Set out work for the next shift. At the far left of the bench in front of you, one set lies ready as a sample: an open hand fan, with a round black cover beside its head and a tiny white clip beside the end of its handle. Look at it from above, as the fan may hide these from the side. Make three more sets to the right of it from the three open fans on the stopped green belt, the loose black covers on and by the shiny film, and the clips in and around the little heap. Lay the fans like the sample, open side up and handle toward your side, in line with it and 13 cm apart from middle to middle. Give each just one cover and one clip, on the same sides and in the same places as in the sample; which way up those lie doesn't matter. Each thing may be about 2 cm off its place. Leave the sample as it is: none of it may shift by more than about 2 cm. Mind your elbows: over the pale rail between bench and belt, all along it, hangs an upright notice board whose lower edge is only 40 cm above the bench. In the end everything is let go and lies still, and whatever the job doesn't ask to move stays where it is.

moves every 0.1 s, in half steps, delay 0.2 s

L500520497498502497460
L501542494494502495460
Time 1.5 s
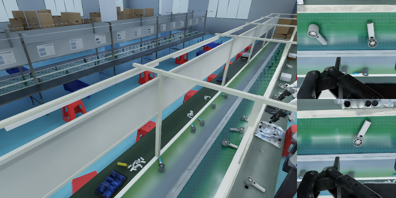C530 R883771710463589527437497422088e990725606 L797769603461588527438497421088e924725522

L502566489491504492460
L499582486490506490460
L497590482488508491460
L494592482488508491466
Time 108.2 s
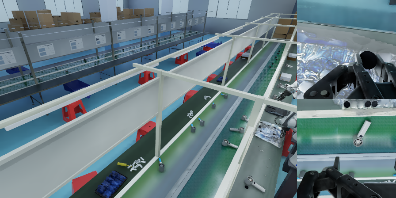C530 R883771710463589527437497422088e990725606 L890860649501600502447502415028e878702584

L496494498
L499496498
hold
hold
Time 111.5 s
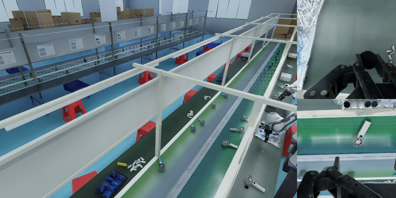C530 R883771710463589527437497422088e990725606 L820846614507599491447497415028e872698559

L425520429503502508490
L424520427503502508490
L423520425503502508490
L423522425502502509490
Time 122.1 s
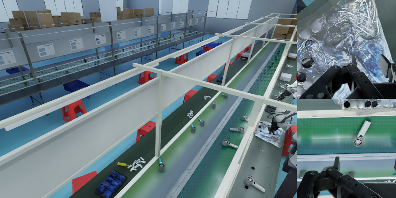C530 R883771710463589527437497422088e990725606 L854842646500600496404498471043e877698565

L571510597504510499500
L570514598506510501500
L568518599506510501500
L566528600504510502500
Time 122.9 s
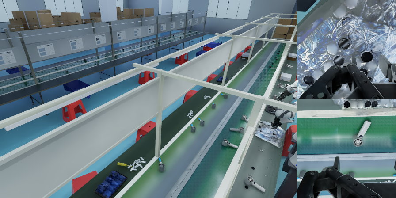C530 R883771710463589527437497422088e990725606 L874843666497600500401497483043e877700578

L536556563502504499500
L530552555
L526548551503502498500
L522544546
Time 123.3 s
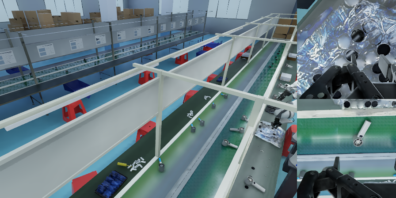C530 R883771710463589527437497422088e990725606 L880848673496600501401496487043e875703587

L519540541
L514532537
L512530536502500499500
L511528534
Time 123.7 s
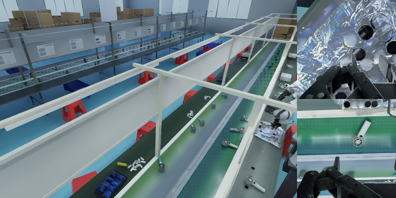C530 R883771710463589527437497422088e990725606 L883853676497600501401497489043e874706593

L511530534
L511532534
L509530531
L507526530
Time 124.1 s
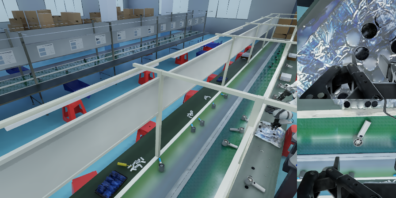C530 R883771710463589527437497422088e990725606 L884855677497600501401497489043e874707596

L505522526
L505518526
L504516525
L504516525
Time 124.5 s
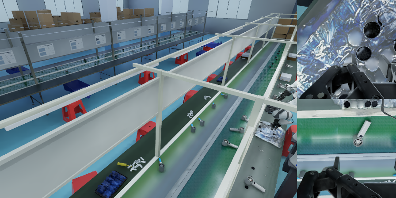C530 R883771710463589527437497422088e990725606 L884856678497600501401497489043e874708598

L504516522
L504512515
L502508509
hold
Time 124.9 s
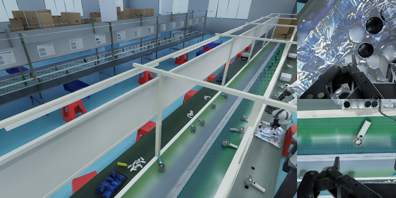C530 R883771710463589527437497422088e990725606 L885858680497600502401498489043e874709600

hold
L499494498
L499494496
L499494496
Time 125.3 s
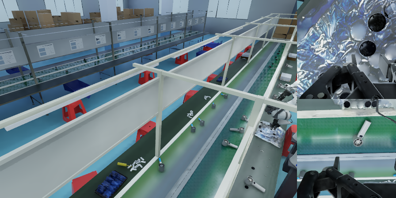C530 R883771710463589527437497422088e990725606 L885859681498600502401498488043e873710601

L499494496
L499494496
L499494496
L499496496
L499496496
L501496494
L500498493
L500500493
L500500493
L501500494
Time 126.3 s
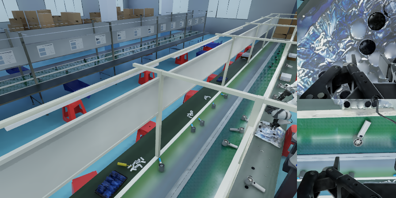C530 R883771710463589527437497422088e990725606 L885858682498600502401498488043e874710601

hold
hold
hold
hold
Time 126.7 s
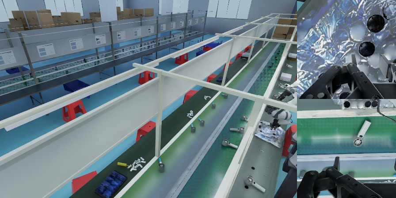C530 R883771710463589527437497422088e990725606 L885858681497600502401498489043e874710601

L502506499
L500512497500502500500
L500514497
L500520497
L502524499
L500524500
L500528503
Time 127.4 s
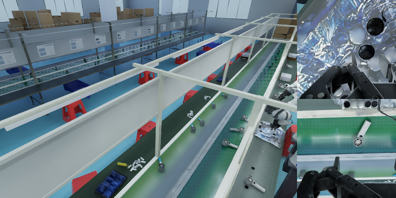C530 R883771710463589527437497422088e990725606 L885859679497600501401497489043e874710601

L500532503
L499528506
L500528507
L500526510
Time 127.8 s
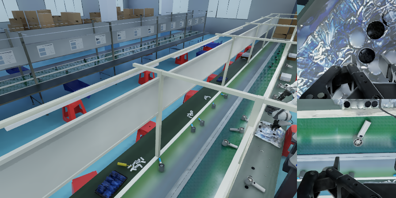C530 R883771710463589527437497422088e990725606 L885861678497600501401497490043e874710601

L498524511
L500524513
L498522514
L498522514
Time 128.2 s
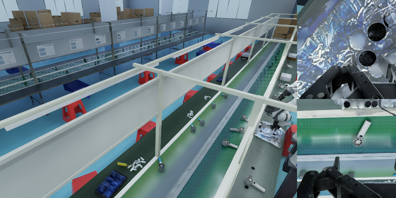C530 R883771710463589527437497422088e990725606 L885862678497600501401497490043e874711602

L499524516
L498524517
L498524517
L499524518
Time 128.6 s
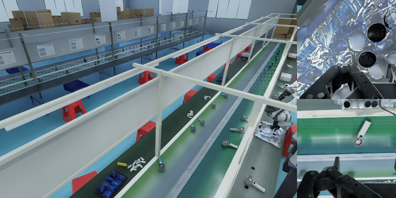C530 R883771710463589527437497422088e990725606 L885863678497600501401497490043e873711603

L499524518
L500524520
L499524521
L499524521
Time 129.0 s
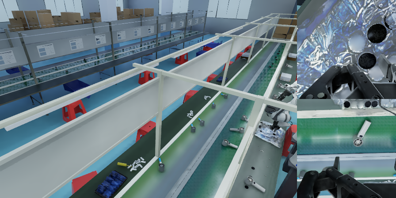C530 R883771710463589527437497422088e990725606 L884864678497600501401497490043e873711604

L497524522
L498524524
L498524524
L498524524
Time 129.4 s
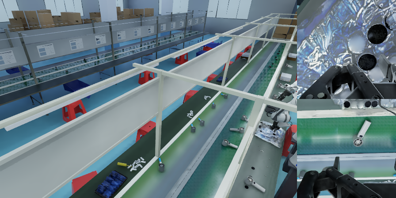C530 R883771710463589527437497422088e990725606 L884865678497600501401497490043e873712604

L500526523
L500526523
L500526523
L498528524
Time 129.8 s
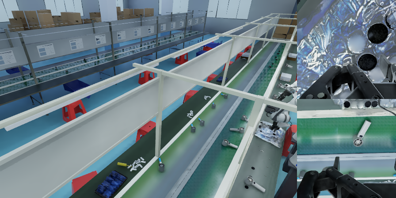C530 R883771710463589527437497422088e990725606 L884866678497600501401497490043e873713605

L498530524
L497532525
L497534525
L497536525
L500500500500500500500
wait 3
L500502500500500500477
L500502500500500500477
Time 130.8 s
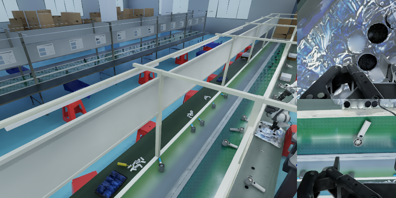C530 R883771710463589527437497422088e990725606 L884866678497600501401497490043e873713605

L499502498500500500480
L496504498500498500489
L496504498500498500490
L494504499500500500490
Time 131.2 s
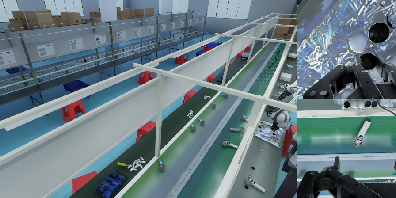C530 R883771710463589527437497422088e990725606 L884866678497600502401497490029e874712605

L494504499
L496504498
L496504498
L496504498
L496504498
L497504500
L497502500
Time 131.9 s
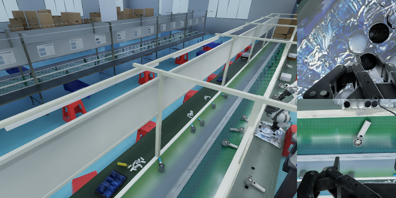C530 R883771710463589527437497422088e990725606 L884866678497600502401497490029e873712605

L497502500
L497502500
L497502500
L497494500
L497484500
L497468500
L499454498
L502448499
L509446498
L512456496
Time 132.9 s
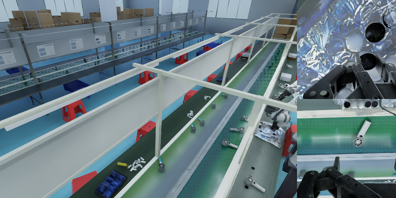C530 R883771710463589527437497422088e990725606 L883865678496600502401497489029e873712604

L515466496
L516476495
L516480495
L516482498
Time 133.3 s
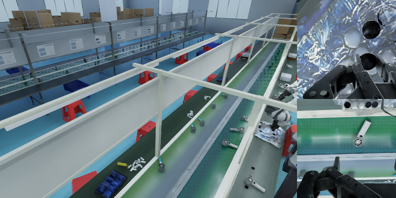C530 R883771710463589527437497422088e990725606 L882861678496600503401496490029e873710601

L516482498
L513482500
L507486502
L502492503
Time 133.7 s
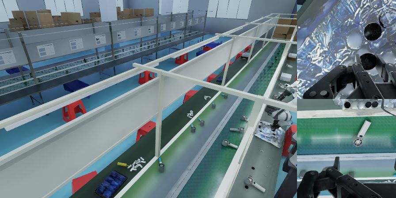C530 R883771710463589527437497422088e990725606 L883860678496600502401497490029e874709600

hold
hold
L500504503
L501504502
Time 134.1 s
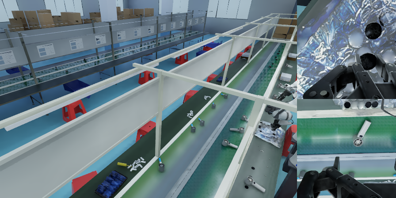C530 R883771710463589527437497422088e990725606 L884858678496600502401497490029e874708598

L501504502
L501504502
L501504502
L501504502
L501504502
L501504502
L501504502
L502504503
L502502503
L501500504
L501500504
L501500504
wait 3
L491484492
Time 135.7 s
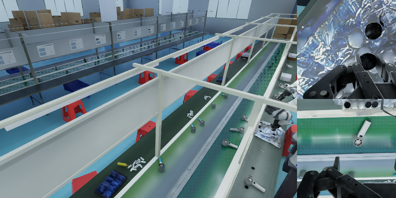C530 R883771710463589527437497422088e990725606 L884858678497600501401497490029e874708599

L484466482500498500490
L469446469500496500490
L455430451
L443424432498494501490
L438426419497494502490
L434438410496494501490
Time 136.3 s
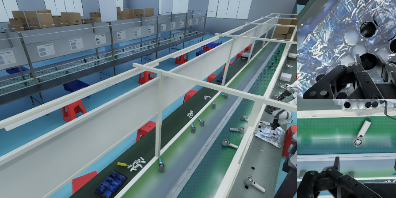C530 R883771710463589527437497422088e990725606 L881854677498600501401498488029e874706595

L431450407496494501490
L429464403494494499490
L428474402494494499490
L427482405494494499490
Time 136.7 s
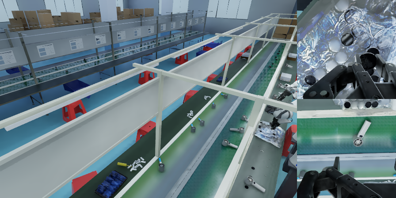C530 R883771710463589527437497422088e990725606 L872847668499600499401499485029e875702583

L428486406494494499490
L431488407493492498490
L431488407493492498490
L432488408496492498490
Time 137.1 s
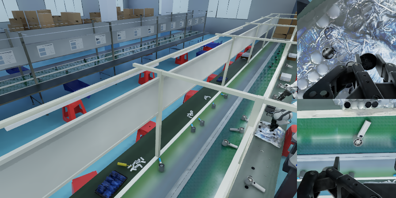C530 R883771710463589527437497422088e990725606 L862846657501600496402500481029e875700576

L434488410496492498490
L435490409497494500490
L436492410497494500490
L436494410500494500490
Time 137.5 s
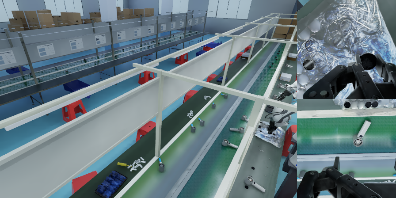C530 R883771710463589527437497422088e990725606 L851846647502600493403501477029e875699571

L436496410500494500490
L436498410501494502490
L435500411501494504490
L435502411502494506490
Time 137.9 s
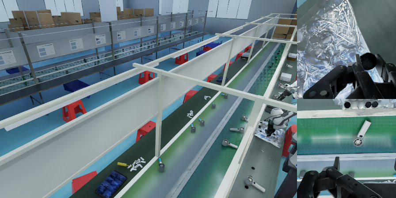C530 R883771710463589527437497422088e990725606 L841846636504600492404502473029e874698566

L434504414505496506490
L435504419506496508490
L434506420506496508490
L435506421506496508490
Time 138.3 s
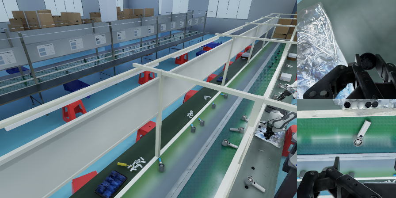C530 R883771710463589527437497422088e990725606 L831847625505600492405502469029e874698563

L436506423508496507490
L438508422508496507490
L438508422508496507490
L439510423506496508490
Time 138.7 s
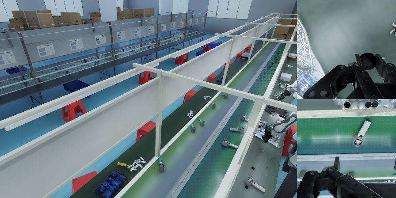C530 R883771710463589527437497422088e990725606 L821849615504600494406501465029e873698560

L440512425505496506490
L440514425505496506490
L440516425505496506490
L439518426504496505490
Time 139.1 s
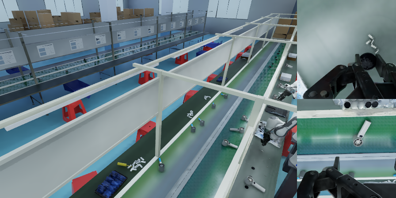C530 R883771710463589527437497422088e990725606 L812850606502600496407501462029e871698559

L437518427504496505490
L433518428502496506490
L431518429502494506490
L429518431502494506490
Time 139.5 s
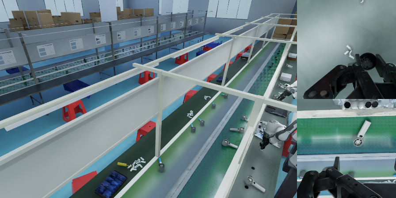C530 R883771710463589527437497422088e990725606 L802852594501600499409500459029e867699559

L429518431502494503490
L429518431502494503490
L428518429502494503490
L429520431501494504490
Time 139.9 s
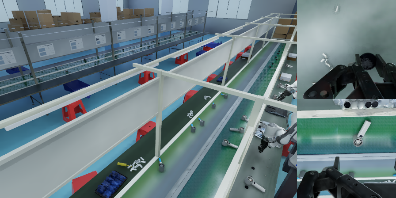C530 R883771710463589527437497422088e990725606 L793854584500600501411500455029e862699560

L436520436501496504490
L449518446
L460524458500498503490
L470528467
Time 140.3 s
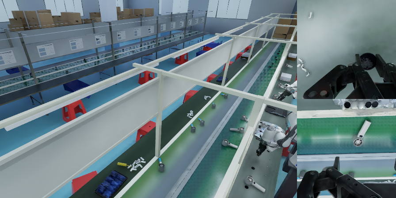C530 R883771710463589527437497422088e990725606 L783856575499600503412500452029e855701563

L476532475
L481532479
L484528482
L487518487
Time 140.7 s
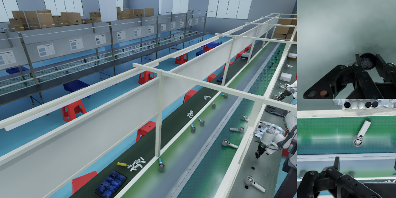C530 R883771710463589527437497422088e990725606 L779859570499600503413500451029e850703567

L492516489
L493516490
L494518492
L496520491
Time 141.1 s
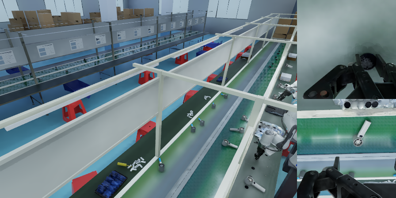C530 R883771710463589527437497422088e990725606 L778862569499600503412500452029e846705569

L496514491
L496510491
L494504492
L495500494
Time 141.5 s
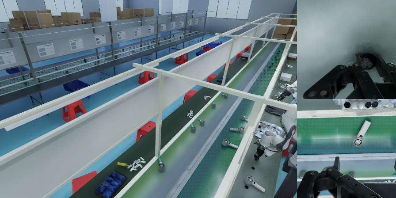C530 R883771710463589527437497422088e990725606 L778864569499600503412500452029e844706571

L495500494
L497500492
L498500494
L501500494
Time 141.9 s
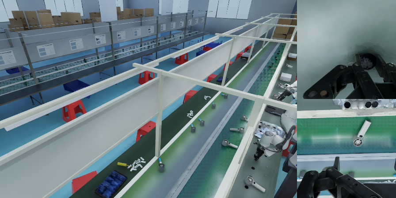C530 R883771710463589527437497422088e990725606 L778865569498600503412500452029e843706571

hold
hold
L504500499
L506500501
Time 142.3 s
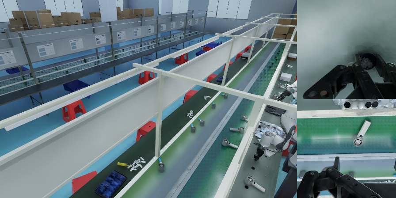C530 R883771710463589527437497422088e990725606 L777865568498600502412499452029e843706571

L504500499
hold
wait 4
L501498502501498502514
L501496502501498502513
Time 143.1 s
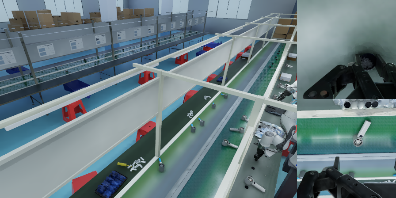C530 R883771710463589527437497422088e990725606 L778865568498600502412499452029e843706571

L501496502500498500513
L501496502
L502478509502500499500
L505460516
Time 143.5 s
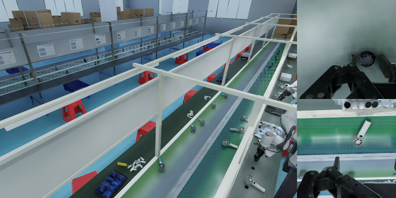C530 R883771710463589527437497422088e990725606 L778865568497600502413499451043e843706571

L512446539508502497500
L523440563514502492500
L533446583517502489540
L538454592517504487540
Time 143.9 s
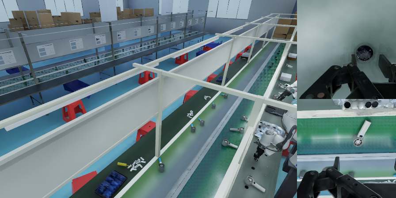C530 R883771710463589527437497422088e990725606 L777861570496600503412498452043e846705569

L541466597519504485540
L542476601519504485534
L540484602519504485525
L538488602519506485516
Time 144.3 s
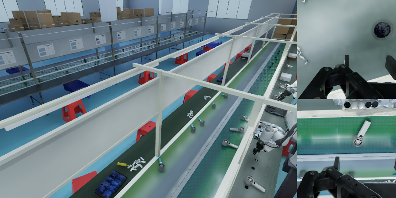C530 R883771710463589527437497422088e990725606 L780855581500599511411504455063e853702566

L535490602520508487507
L530490603520508487500
L527490605520508490500
L526490606520508490500
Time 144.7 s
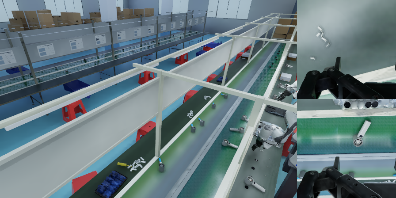C530 R883771710463589527437497422088e990725606 L786854596505598520410513458088e855701568

L526492606518508491500
L527494605518508491500
L527496605517508492500
L527498605516508491500
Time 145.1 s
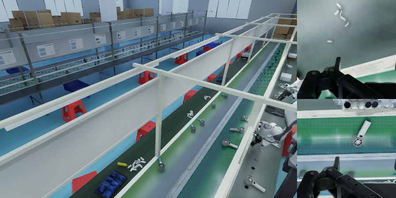C530 R883771710463589527437497422088e990725606 L790852608508596528409518462088e856701569

L527502605516508491500
L527504605515508493500
L527506605515508493500
L528506607514508495500
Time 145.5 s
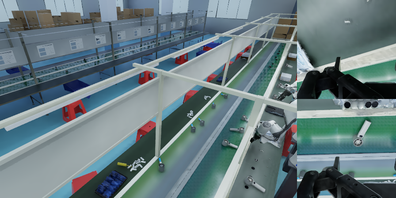C530 R883771710463589527437497422088e990725606 L795851624510593536408523467088e857702572

L528506607514508495500
L528506607512506496500
L528506607513506497500
L528508607512506499500
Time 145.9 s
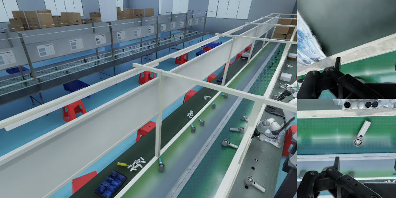C530 R883771710463589527437497422088e990725606 L800850637512590542408525472088e857702576

L526508606511506502500
L524510605510506503500
L523510606510506503500
L523512606508504504500
